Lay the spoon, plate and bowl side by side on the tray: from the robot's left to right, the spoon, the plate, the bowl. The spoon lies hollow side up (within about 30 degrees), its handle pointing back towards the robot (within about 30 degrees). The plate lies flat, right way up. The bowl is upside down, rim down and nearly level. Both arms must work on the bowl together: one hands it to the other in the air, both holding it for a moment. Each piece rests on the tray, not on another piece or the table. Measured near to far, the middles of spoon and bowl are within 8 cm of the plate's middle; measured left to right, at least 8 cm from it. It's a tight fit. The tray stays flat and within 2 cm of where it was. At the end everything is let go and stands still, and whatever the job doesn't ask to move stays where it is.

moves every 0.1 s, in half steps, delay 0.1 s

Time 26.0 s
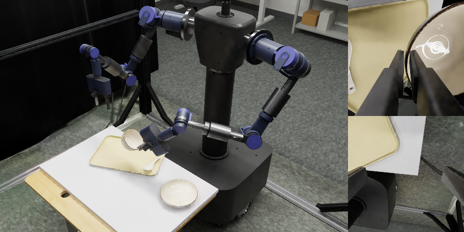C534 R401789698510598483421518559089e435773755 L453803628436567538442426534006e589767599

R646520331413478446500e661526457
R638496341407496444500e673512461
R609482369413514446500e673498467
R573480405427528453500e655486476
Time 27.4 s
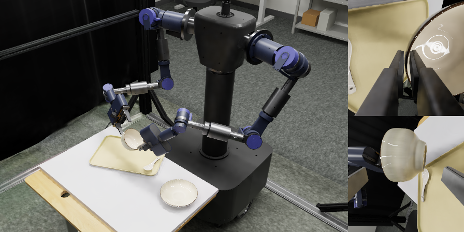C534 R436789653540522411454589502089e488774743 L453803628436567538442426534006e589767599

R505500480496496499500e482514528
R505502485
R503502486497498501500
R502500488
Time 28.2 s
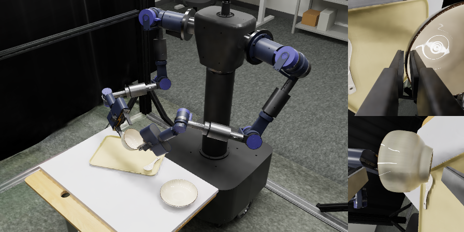C534 R437789646542520412454588497089e483777749 L453803628436567538442426534006e589767599

R505502491
R505502493e490508524
R502502494e485512531
R503502497
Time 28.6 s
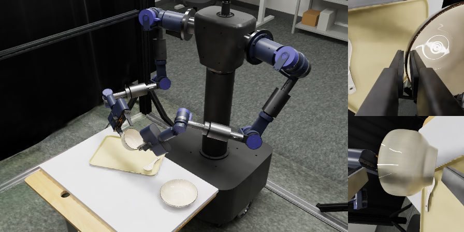C534 R438789644543519412454589497089e483777750 L453803628436567538442426534006e589767599

R501502496
R502502494
R504502495e489506519
R501500496e487508525
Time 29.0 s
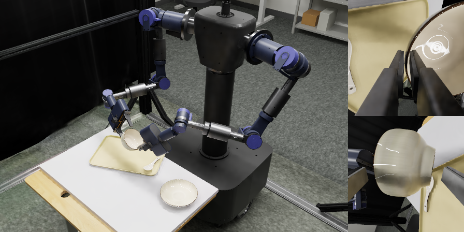C534 R438790643542520412454589497089e482778752 L453803628436567538442426534006e589767599

R501504498
R501502496
R504500495
R503500497e490504516
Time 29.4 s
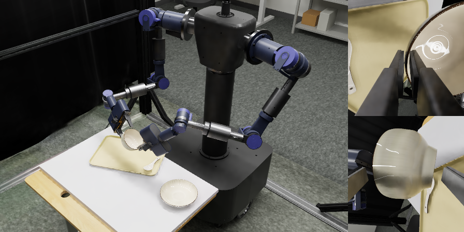C534 R439790642542520412454589497089e480779755 L453803628436567538442426534006e589767599

R501502496e487506519
R501504496
R501502496
hold
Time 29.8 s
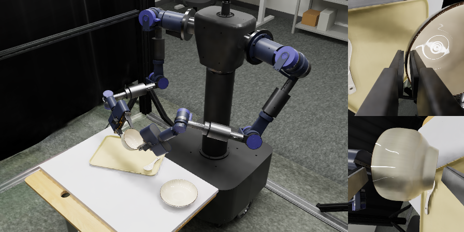C534 R439791641542520412454589497089e479780757 L453803628436567538442426534006e589767599

R501500498500500500460
R500500500500500500460e492502510
R500500500500500500460e492502510
R502500501500500500460
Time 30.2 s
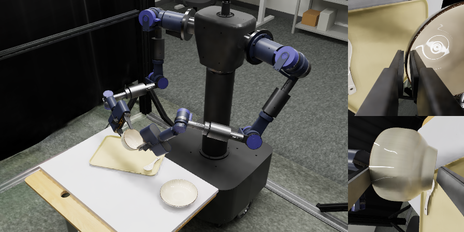C534 R439791641542520412453588497077e478780758 L453803628436567538442426534006e589767599

R500500500500500500460
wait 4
L499500502500500500525
L499500502500500500525
L500500500500500500512
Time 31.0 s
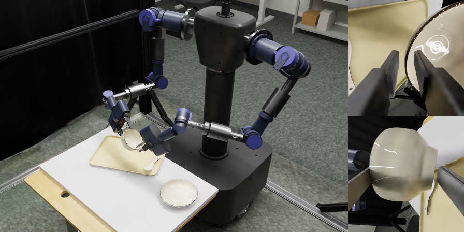C534 R439791641542520412453588498077e478780758 L453803628436567538442426534018e588767599

hold
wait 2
L521478488
L543456475
L548450466
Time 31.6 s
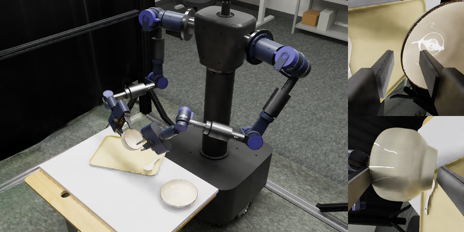C534 R439791641542520412453588497077e478780758 L455799627436566538443425534031e590768598

L544448466
L540444465
L538444465
L522468478
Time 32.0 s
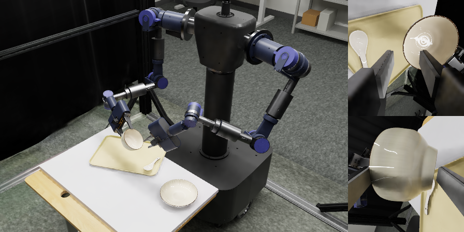C534 R439791641542520412453588497077e478780758 L465788620436567538442425533031e595768592

L506492494
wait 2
R499500502499500502490e499500502
R495504502499500508490e498502506
R487510506497500516490e493502513
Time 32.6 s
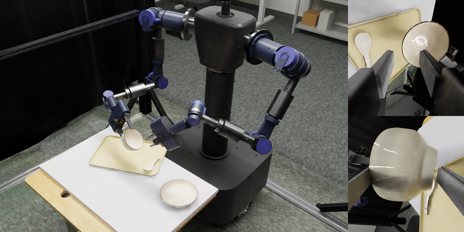C534 R439791641542520412453588497077e478780759 L466785618436566538443425533031e597767590

R482514510497500522490e491504520
R478516515496500528490e489506526
R473520518496498537490e487506531
R469522521494498542490e485506537
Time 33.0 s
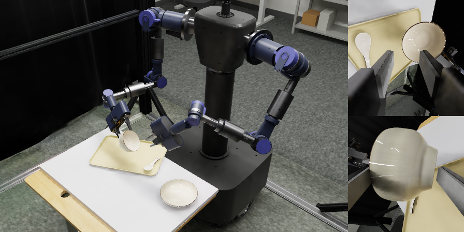C534 R436794643539524411440580495077e476781762 L466785618436566538442425533031e597767590

R466524524494496547490e483506543
R465524526495494551490e482504547
R462524529495494556490e480504550
R463524532494492559490e480502557
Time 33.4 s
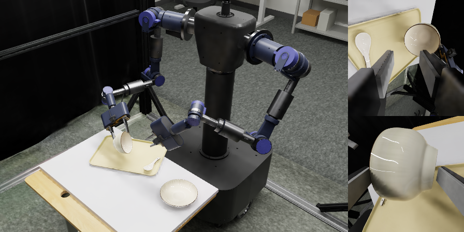C534 R429799648532532411416554489077e473782770 L466785618436566538442425533031e597767590

R465522532495488562490e478500558
R465520532497486563490e476498557
R467518535497484564490e477496560
R470516536497482564490e478494564
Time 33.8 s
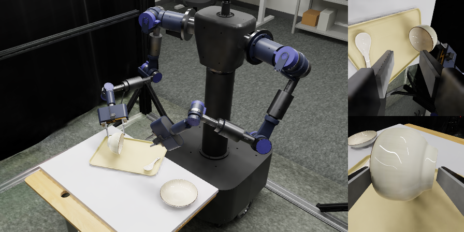C534 R421804655521542412402504478077e468782784 L466785618436566538442425533031e597767590

R475514536498480565490e478490564
R479512535498480565490e478488564
R482510532499478563490e478486562
R487510531500476561490e475484559
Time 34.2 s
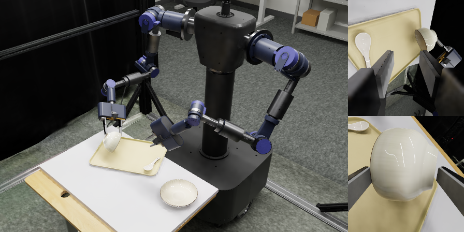C534 R415807662512549414416458465077e463780796 L466785618436566538442425533031e597767590

R489506530499476557490e478482558
R494504530500476555490e479482554
R497504527501478551490e480480550
R502504526502478547490e481480548
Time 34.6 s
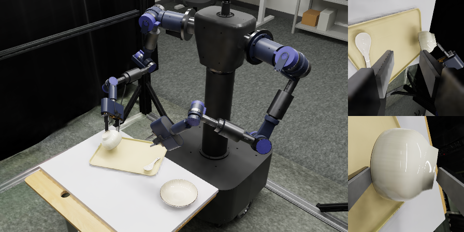C534 R413808668506552415449428452077e458776808 L466785618436566538442425533031e597767590

R502502524501478545490e483480543
R503500520499480538490e485482537
R504502518501484532490e486482533
R504502514501486528490e488486528
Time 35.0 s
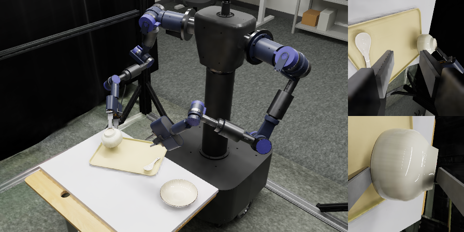C534 R413809673502554416482417447077e455773816 L466785618436566538442425533031e597767590

R504500512500488523490e490488522
R503500510501492515490e492490516
R502500505501494509490e495494509
Re499498504
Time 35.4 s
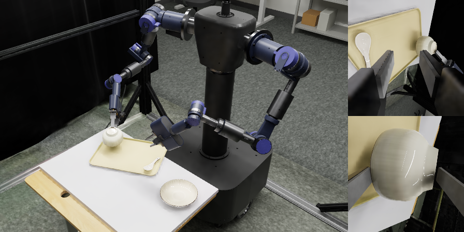C534 R414809675501555416497416445077e453770820 L466785618436566538442425533031e597767590

hold
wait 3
R500508500
R502518501
R501520503
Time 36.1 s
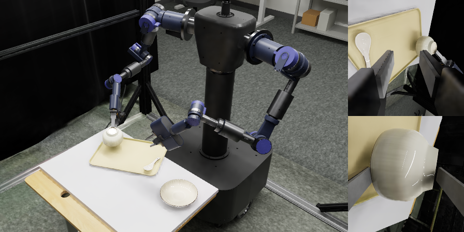C534 R414810675501555416500416445077e453770821 L466785618436566538442425533031e597767590

R501518503
R500516500
R500514500
R502514501
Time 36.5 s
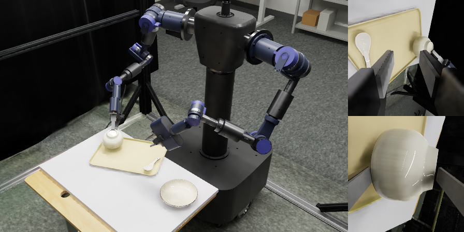C534 R414814676501555417500417445077e453770821 L466785618436566538442425533031e597767590

R502512501
R500510500
R500508500
R499508502
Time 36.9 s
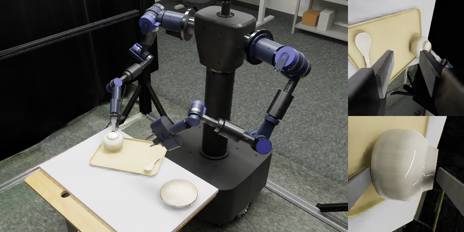C534 R414816676501555417500417445077e454770821 L466785618436566538442425533031e597767590

R500508500e488494509
R500508500e486492510
R502508501
R500506500
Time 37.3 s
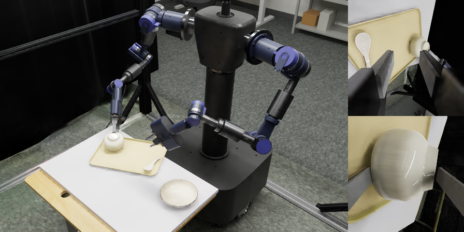C534 R415818676501555417499417445077e453770821 L466785618436566538442425533031e597767590

R500506500
R499504502
R502504501e488494509
R500506500e486492510
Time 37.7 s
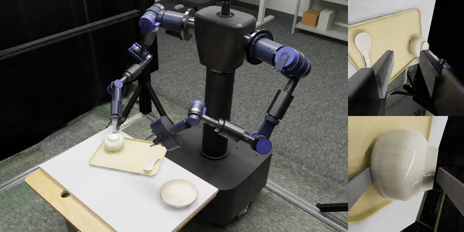C534 R415819676501555417500417445077e452770822 L466785618436566538442425533031e597767590

R501506503
R500504500
R500504500
R500504500
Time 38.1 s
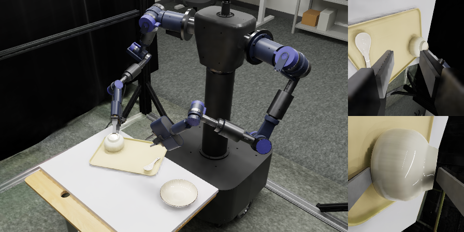C534 R415820676501555417500417445077e451769822 L466785618436566538442425533031e597767590

R500506500
R500506500e484492509
Re484492509
hold
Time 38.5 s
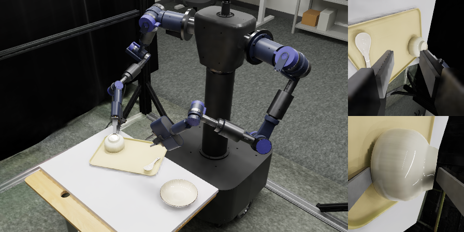C534 R415821676501555416500416445077e450769823 L466785618436566538442425533031e597767590

hold
hold
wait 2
R500500500500500500514
R500500500500502500508
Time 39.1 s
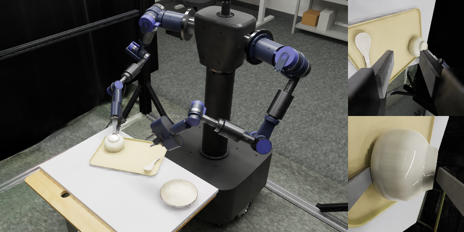C534 R415821676501555417500416445077e449768823 L466785618436566538442425533031e597767590

hold
hold
hold
hold
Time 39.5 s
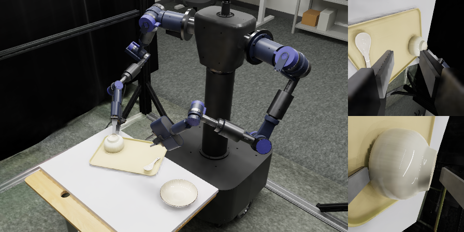C534 R415821676501555417500417445085e449768823 L466785618436566538442425533031e597767590

hold
R500498506
R499496515
R501494522
R502490526
R500494519e483480524
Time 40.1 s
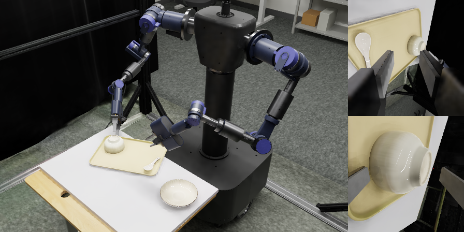C534 R415820679501555416499416445085e449766826 L466785618436566538442425533031e597767590

R489466530e472468537
R482434545
R468424544499498502505
R456422534499498502505
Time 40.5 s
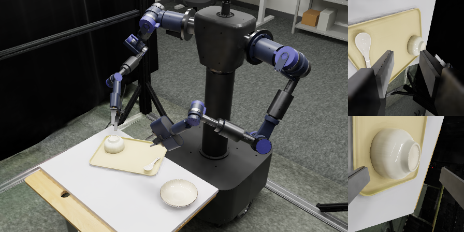C534 R412810686500554416499416446086e444760834 L466785618436566538442425533031e597767590

R471454517
R492488506
hold
hold
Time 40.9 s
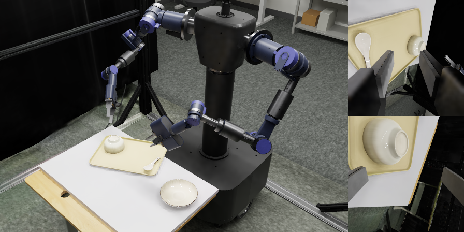C534 R407801689500554416501416446089e439755837 L466785618436566538442425533031e597767590

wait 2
L508506488e510504501
L533522454502496501500e537518509
L568544414504490499500e574534519
L607568381505486498500e605542528
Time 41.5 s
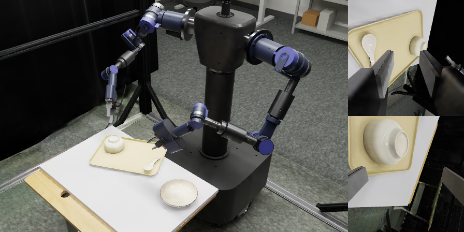C534 R407801689500554416501416446089e439755838 L469786615435566538443425532031e600769591

L642584361503482497500e625540535
L670594354500480494500e636534541
L686590362496480492500e633524544
L681576381494482492500e619512542
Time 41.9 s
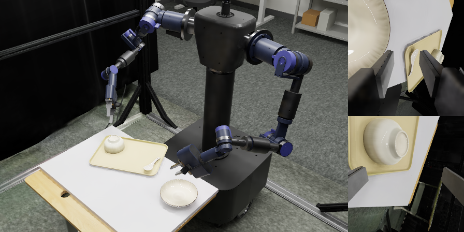C534 R407801689500554416501416446089e439755838 L501805583432567530437426524031e626777598

L652558411494486492500e592504534
L596536451498492493500e554500521
L537512479e519500507
L508502496
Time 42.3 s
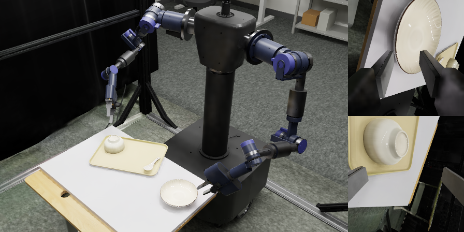C534 R407801689500554416501416446089e439755838 L528815566434572522431430520031e644779604

hold
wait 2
L497512501
L495522502
L495522502
